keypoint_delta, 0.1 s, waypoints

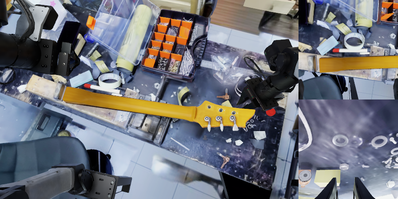R 242 685 224, -42 90 -16, 35 0 -94, 20. L -262 408 267, 11 89 43, 97 -1 -23, 98. Camera 721, -9 93 35, 100 10 0

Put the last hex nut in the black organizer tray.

R490521498501501505505502497 L500500500505500499496500501
